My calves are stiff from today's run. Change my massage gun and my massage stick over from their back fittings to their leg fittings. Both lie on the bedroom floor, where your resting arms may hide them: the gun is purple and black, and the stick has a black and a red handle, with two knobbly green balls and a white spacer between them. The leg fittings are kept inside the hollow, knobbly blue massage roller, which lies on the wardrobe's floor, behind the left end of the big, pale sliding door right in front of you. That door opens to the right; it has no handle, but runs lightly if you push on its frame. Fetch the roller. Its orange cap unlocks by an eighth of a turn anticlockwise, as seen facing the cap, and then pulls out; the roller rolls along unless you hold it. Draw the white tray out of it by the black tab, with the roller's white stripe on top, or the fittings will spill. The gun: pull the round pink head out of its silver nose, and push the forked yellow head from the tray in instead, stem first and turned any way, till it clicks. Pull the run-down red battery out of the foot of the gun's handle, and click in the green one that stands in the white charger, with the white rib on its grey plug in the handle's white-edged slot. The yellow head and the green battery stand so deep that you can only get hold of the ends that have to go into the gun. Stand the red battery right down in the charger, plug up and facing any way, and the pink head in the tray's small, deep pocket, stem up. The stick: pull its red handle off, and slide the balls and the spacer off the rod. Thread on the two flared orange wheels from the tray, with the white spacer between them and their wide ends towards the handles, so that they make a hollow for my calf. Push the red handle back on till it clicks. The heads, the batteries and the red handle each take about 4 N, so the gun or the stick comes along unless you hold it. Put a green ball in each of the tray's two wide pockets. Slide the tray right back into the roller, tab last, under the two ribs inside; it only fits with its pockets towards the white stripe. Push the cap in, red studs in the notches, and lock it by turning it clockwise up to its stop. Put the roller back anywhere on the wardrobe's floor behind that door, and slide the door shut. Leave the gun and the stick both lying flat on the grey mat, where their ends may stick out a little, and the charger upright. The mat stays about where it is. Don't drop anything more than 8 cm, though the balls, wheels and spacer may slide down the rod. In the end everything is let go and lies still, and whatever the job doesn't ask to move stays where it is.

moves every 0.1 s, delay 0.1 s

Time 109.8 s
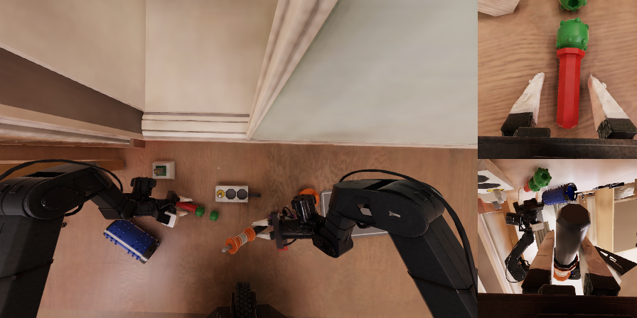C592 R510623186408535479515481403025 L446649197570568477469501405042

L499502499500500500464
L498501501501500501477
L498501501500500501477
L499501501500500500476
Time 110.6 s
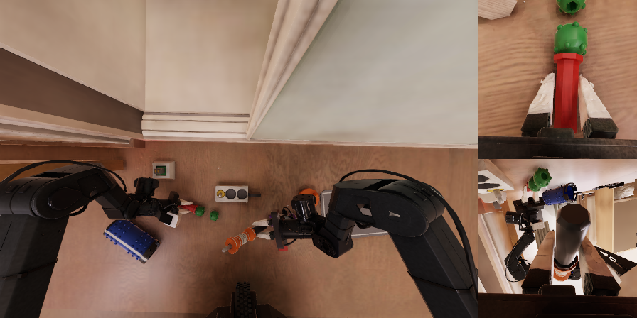C592 R510623186408535479515481403025 L447649196569568477468500405024

L508458498493495507490
L514457501492494508490
L516459501491493510490
L517461501490492511490
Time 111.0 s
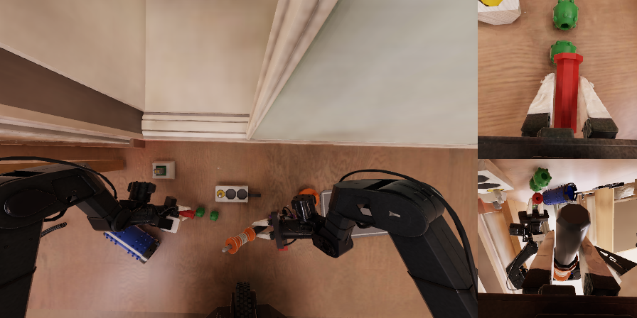C592 R510623186408535479515481403025 L449638194562574474477485404024

L517462500489492511490
L518462500489492511490
L517462499489492511490
L517461499489492510490
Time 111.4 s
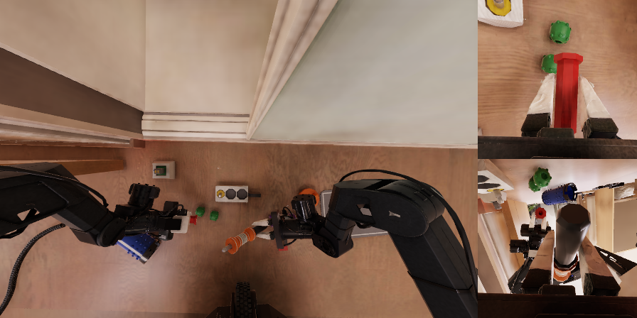C592 R510623186408535479515481403025 L454626193551580468495466406024

L517462498489492510490
L517462498489492510490
L517462498489492510490
L516463499489492511490
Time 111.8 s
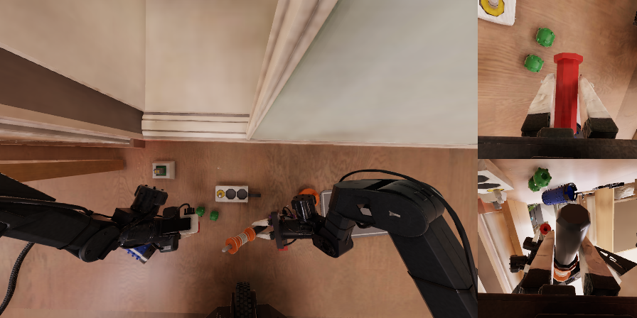C592 R510623186408535479515481403025 L459614191541582460514451414024

L517464500489492511490
L518464500489491510490
L517464499489491510490
L516464499489492510490
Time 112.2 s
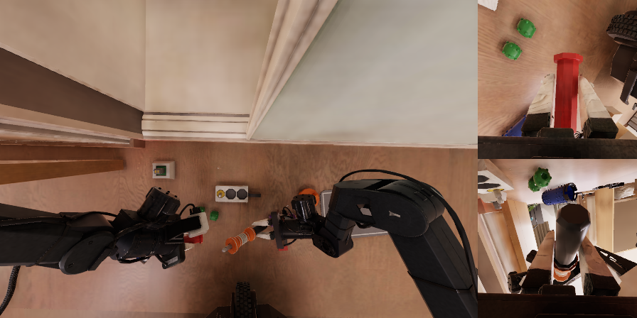C592 R510623186408535479515481403025 L464601189531581450535442427024

L516465499489492510490
L517465499488492510490
L516467498488493510490
L516470498489493509490
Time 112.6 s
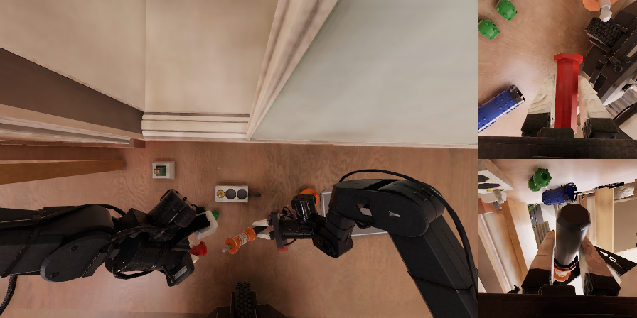C592 R510623186408535479515481403025 L470589188524577441555439443024

L514478497492495507490
L513485497493497505490
L511495496495499503490
L509502497
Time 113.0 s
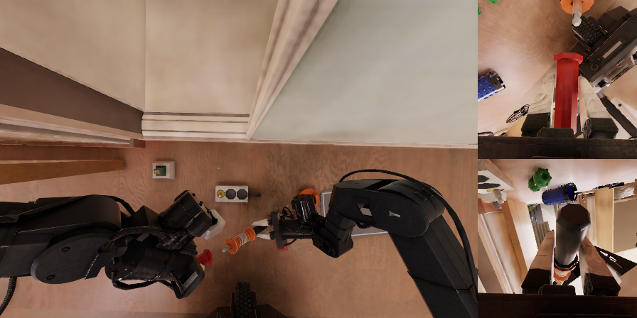C592 R510623186408535479515481403025 L475582188522573436565440454024

L506504496
L505503497
L505503497
L505503498
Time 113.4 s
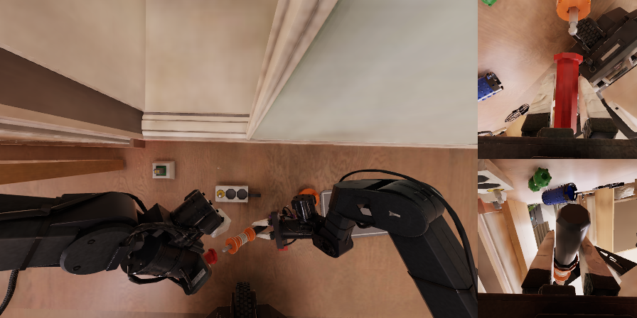C592 R510623186408535479515481403025 L477583187521573435566440454024

L504504498
L503502498
L502500498
hold
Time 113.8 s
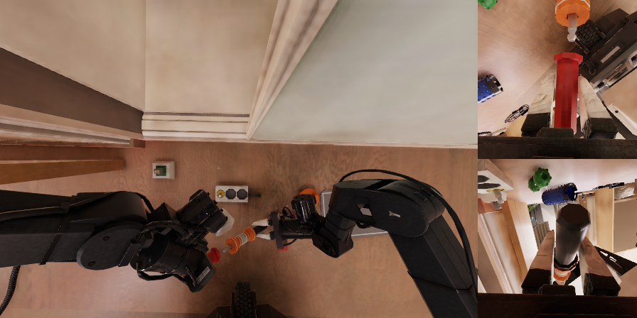C592 R510623186408535479515481403025 L478585187521572434565440454024

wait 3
L502500499
L504502499
L506503499
L506504499499500499490
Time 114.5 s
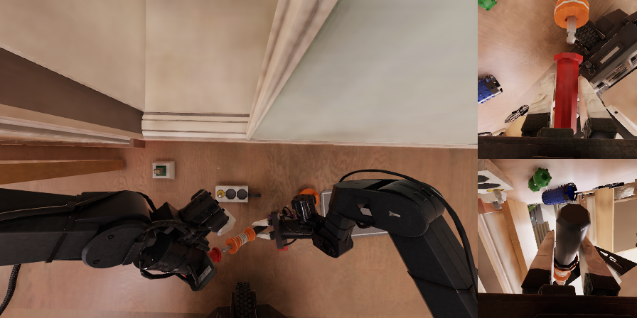C592 R510623186408535479515481403025 L479585187521572434565440455024

L505502499
L502501499
hold
hold
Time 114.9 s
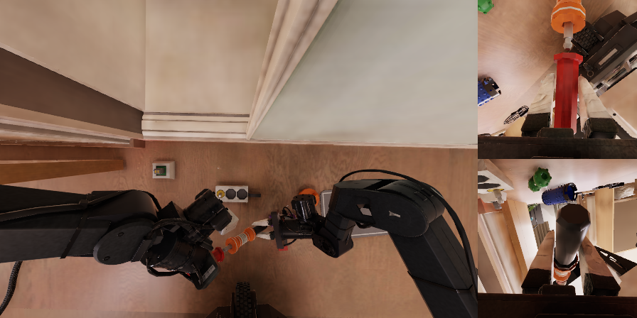C592 R510623186408535479515481403025 L481586187522572434565439455024

hold
L503504500
L506507500
L508510500
L509511499
L509511499
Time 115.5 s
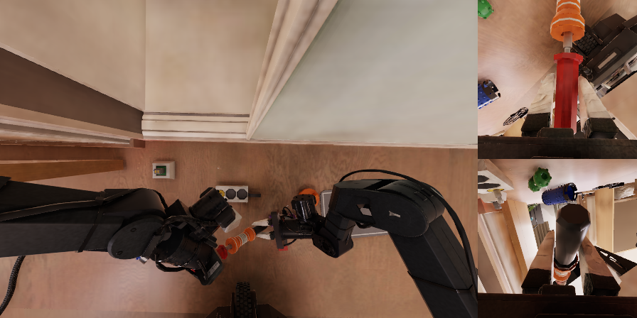C592 R510623186408535479515481403025 L483588187522572434565439455024

L508510498
L506508498
L504505498
L504505499
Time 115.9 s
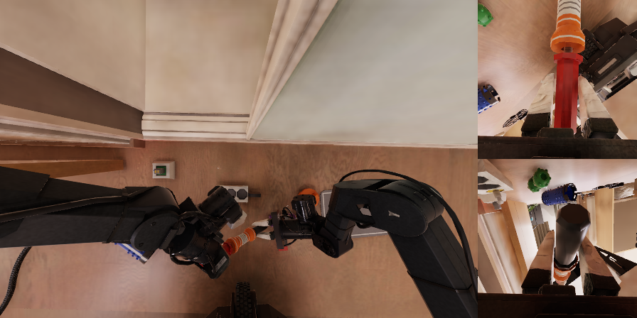C592 R510623185409535479515481403025 L486591187522572434565439456024

L505505500
L506506500
R498498500 L506506500
R499498500 L505506500
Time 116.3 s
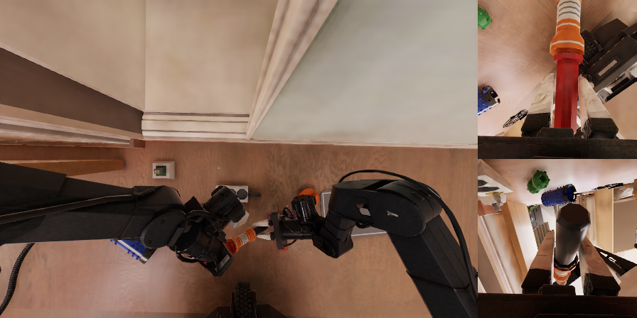C592 R511623185409535479515480403025 L487593186521571433565439455024

R499499501 L503504500
R499498501 L503502501
R498498501 L503502501
R498498501 L503502501
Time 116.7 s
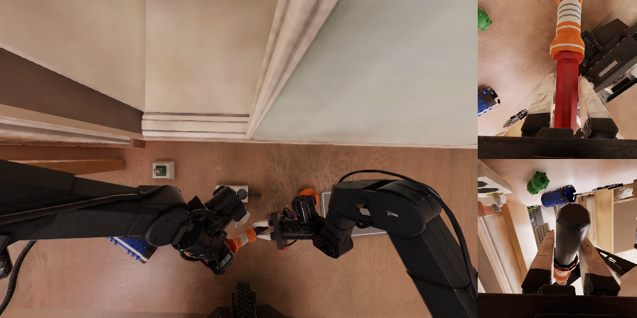C592 R511624185409536479515480403025 L487594186521571433565439455024

R498498501 L503502501
R498498501 L503502501
R498498501 L503501501
R498498500 L502501501
R498498501 L502501501
R498498501 L502501501
R499498500 L502501501
R499498500 L502501501
R498498500 L502501501
R498498501 L502501501500500500526
R499498500 L502501501500500500526
R500501500 L501501500500500500523
R507509499499500496490 L498499499500501500506
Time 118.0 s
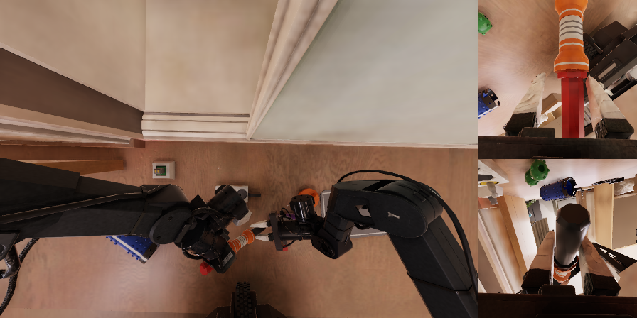C592 R508621185407531479516482403025 L489594187522572434565439456046

R508509499499500496490 L496498498
R506507498 L497498499
R503504498 L498499499
R501502499 L498499499
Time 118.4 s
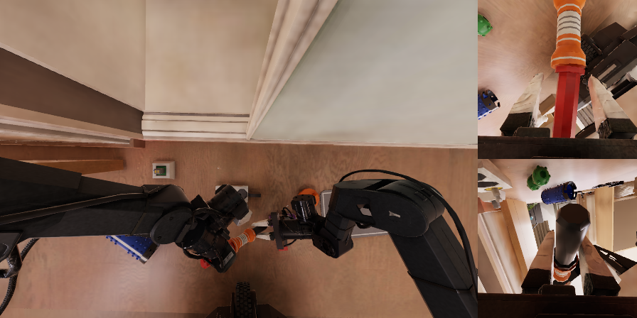C592 R510622185408534479515481403025 L489594187522572434565438455049

hold
L495490510500499501500
L492481522501498501500
L495483525502497500500
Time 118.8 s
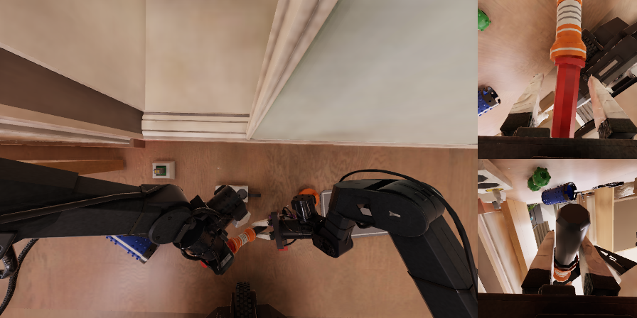C592 R510623186408534479515481403025 L487593187520571432565439455049

L495487531506493500500
L490491532508492502500
R515502498500500497490 L484497531509490504500
R530503496500499495490 L482502528509489504500
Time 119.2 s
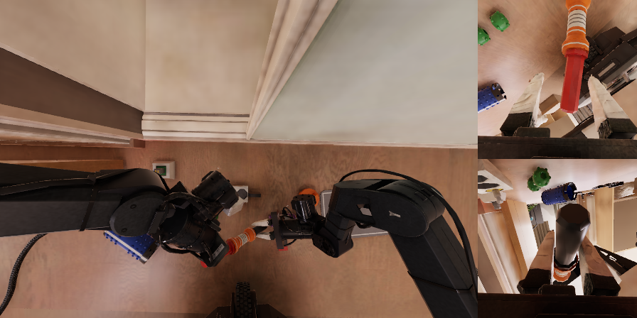C592 R510623186408534479515481403025 L485589196523575437568442455049

R540504495500499493490 L480505523509490504500
R525501499500500496490 L487503515506493502500
R524500499500500496490 L484505513506493503500
R530500497501499496490 L478509515508492504500
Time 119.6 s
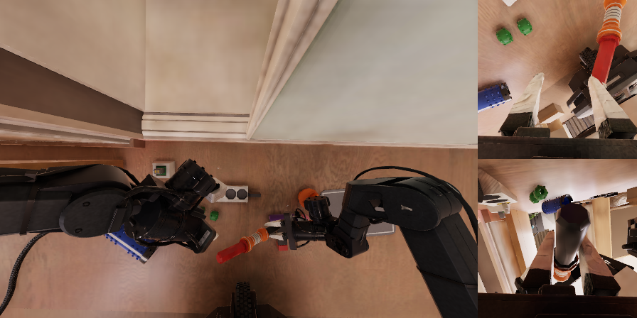C592 R522625184412541478515480403025 L478590204526582449576450458049

R540502497500499493490 L471511517509490506500
R525501499500500495490 L481506512506493503500
R523500499500500496490 L481508510506493503500
R529500497500499496490 L476514512508492504500
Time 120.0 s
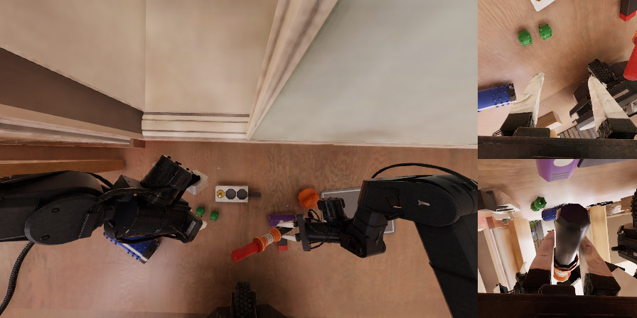C592 R533626183415547477515480403025 L470594209526588459583458463049

R540503496500500493490 L468518513509491505500
R526501498500501495490 L480511508505494503500
R524500498500500496490 L480513508506493503500
R529500497500499496490 L477518511508492503500
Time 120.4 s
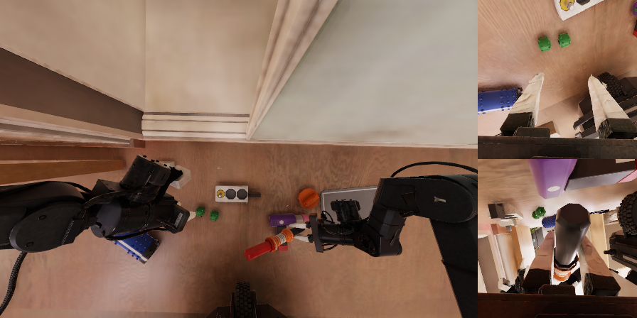C592 R544627182418553478513480403025 L461599212524592468588465466049

R539503497500500493490 L469523512509491505500
R525502499500500495490 L481514507505494503500
R524502499500500495490 L481514507506494503500
R530502498501499495490 L477518510508493503500
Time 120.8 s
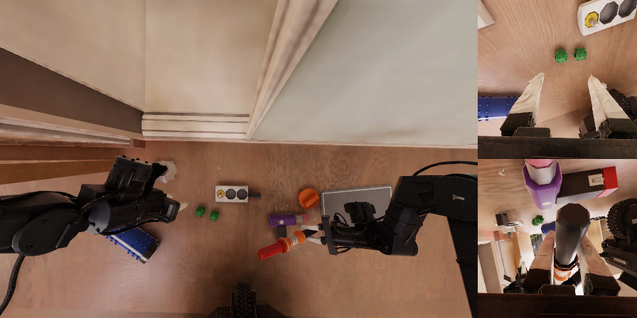C592 R555628180422558477513479403025 L453606217523595480592472472049

R540503497500500493490 L469523512509491505500
R526502499500501495490 L480515505504495503500
R524502499500500495490 L481514504505495504500
R529502498500499495490 L477516509507494504500
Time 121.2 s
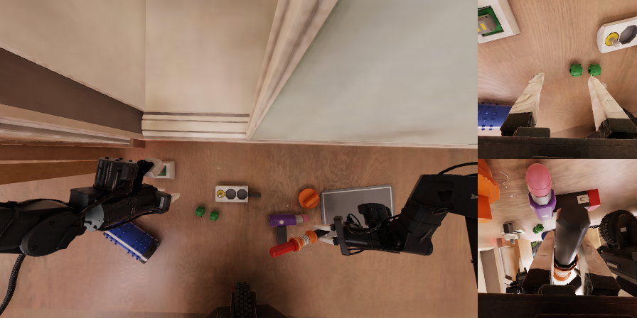C592 R567629179427564476513479403025 L444612222521598494595478479049

R540503497500500493490 L470519510508492505500
R527503499500500495490 L480513504505495504500
R525503498500500495490 L481511503505495504500
R529502496500499495490 L477512507506493505500
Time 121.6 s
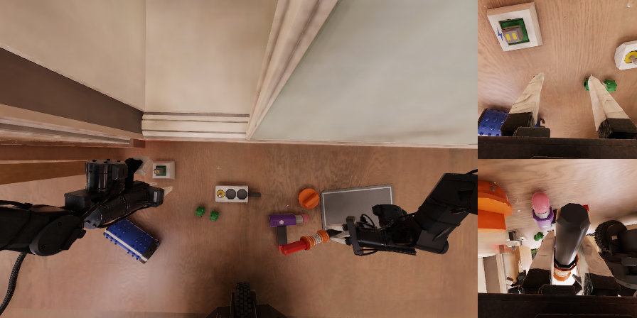C592 R578630179432569476513480403025 L436617225516599505598485484049

R540503495500500493490 L470514510508491506500
R527503496499501495490 L481510504505495504500
R525503495499501495490 L484510501503496504500
R530502494499499495490 L482511504504495504500
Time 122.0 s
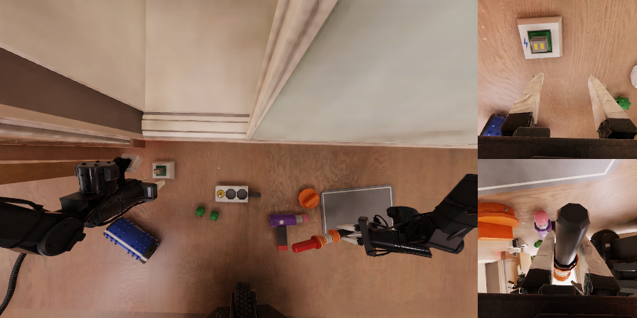C592 R590631179437574477513480403025 L428621229509598515599492491049

R540503493499500493490 L477513507506493505500
R527503496500500495490 L485510503503495504500
R525503496500500495490 L490512500501497503500
R530502494499500495490 L492514503502497502500
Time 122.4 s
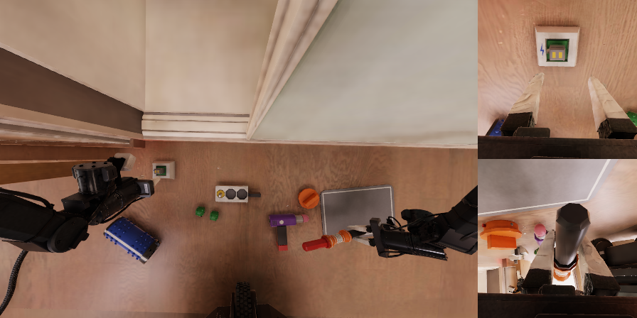C592 R601632177442578477512480403025 L422624231503598521600498497049

R540503493499500492490 L490518506503497502500
R528502495500500494490 L493513504
R525502495500500495490 L496507502
R530503494499499495490 L499502501
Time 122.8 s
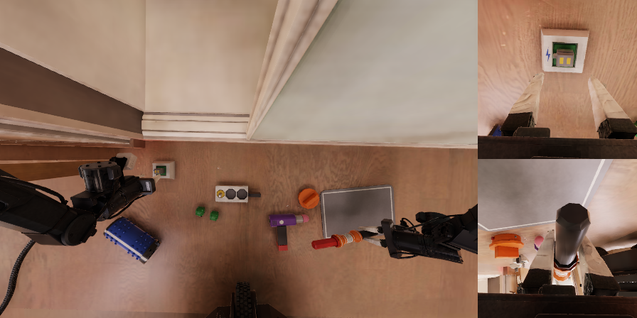C592 R612633176448582477512480403025 L419629232501597523600500499049

R540503494499499493490 L499500503
R528502496500500495490 L500500502
R526502495500500495490 L500500502
R530503493500500495490 L500500502
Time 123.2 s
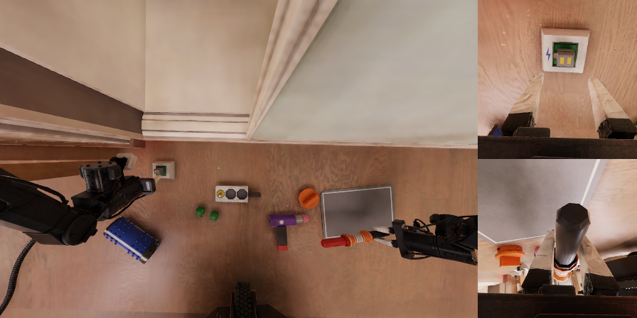C592 R624635175454586477511480403025 L419629232500597523600500499049

R540503492500500493490
R528501494499500495490
R525504494499500495490
R526507494499500495490
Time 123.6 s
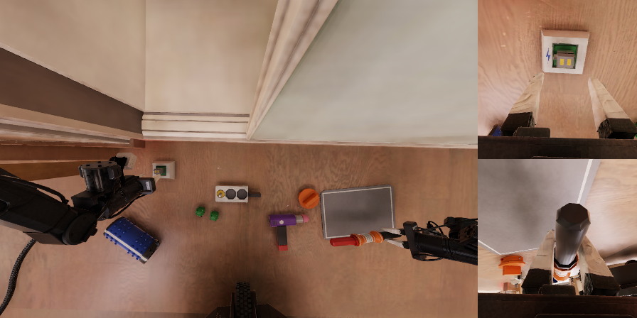C592 R635636174460589477511480403025 L419629232501597523600500500049

R529507494500499495490
R523504494499500496490
R515507495
R511510496499500498490
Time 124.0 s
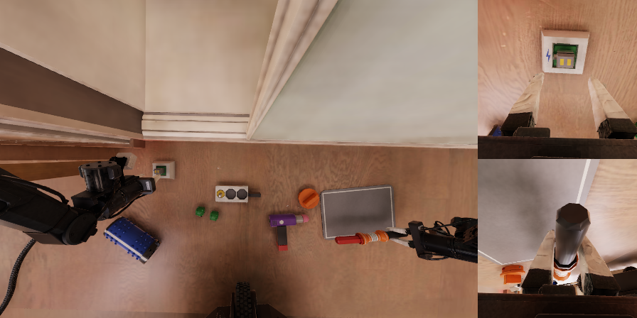C592 R643638173464591477511480403025 L419629232500597523600500500049

R509510495
R507509496
R506507496499501498490
R505506496
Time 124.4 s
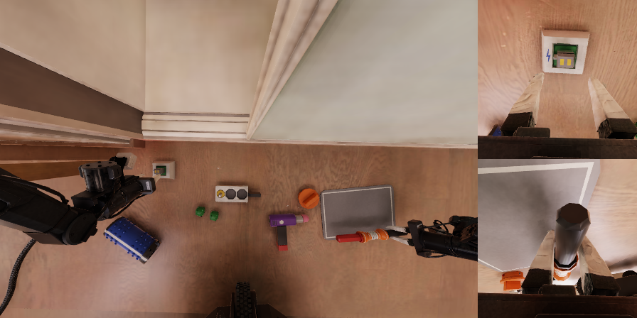C592 R647642173466591477511480403025 L419629232500597523600500500049

R504505497
R504505497
R504505497
R504504496
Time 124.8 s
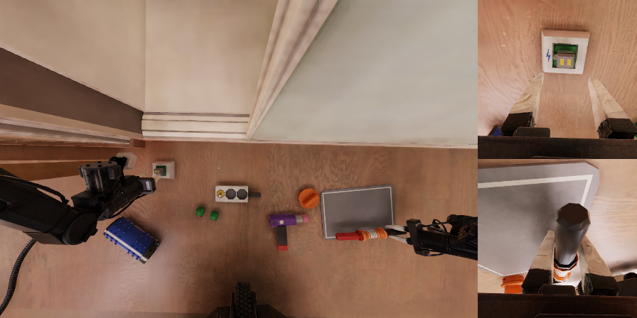C592 R648644173467592478510480403025 L419629232500597523600500500049

R502502496
R501500497
R501499498
R501499498
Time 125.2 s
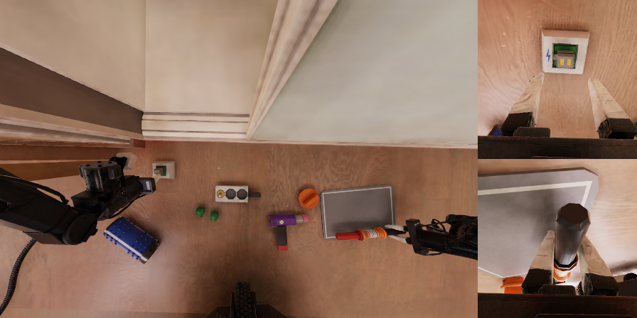C592 R649645172467592477510480403025 L419629232500597523600500500049

R500500498
hold
hold
hold
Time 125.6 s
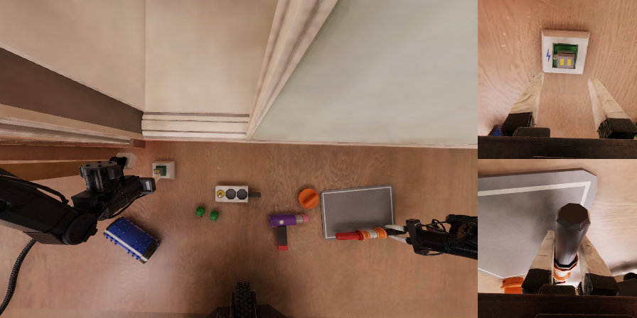C592 R649645172467592477510479403025 L419629232500597523600500500049

R498506498500500499490
R495512497501501498490
R495512498
R495508497
R499504498500500500526
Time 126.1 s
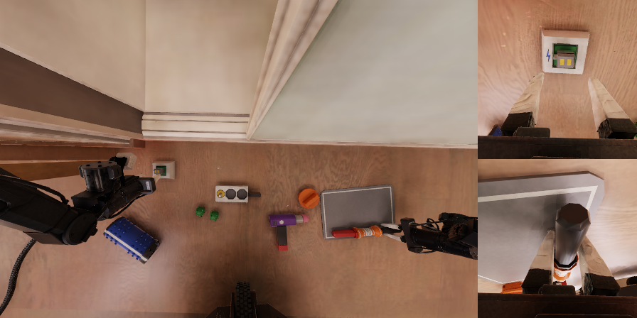C592 R648648172468592478509480402025 L419629232500597523600500500049

R501501500500499500526
R501501501500499500522
R501501501500500500505
R502501501
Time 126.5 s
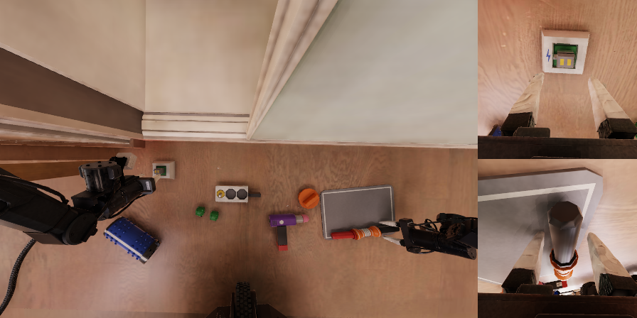C592 R647649171468592477508479403048 L419629232500597523600500500049

hold
hold
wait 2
R504486503500498500500
R506472507500496500500
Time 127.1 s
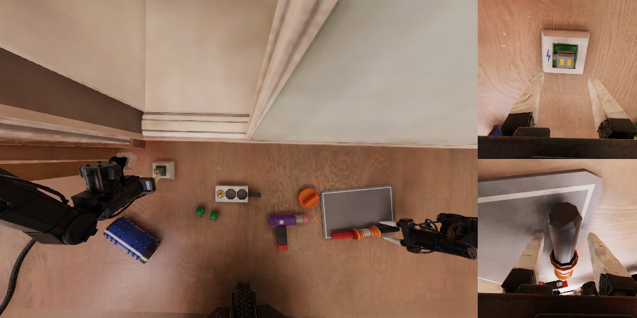C592 R647648171468592477509479403049 L419629232500597523600500500049

R502469508500493500528
R496474512501489500528
R482485509500485501516
R475493507499482502500
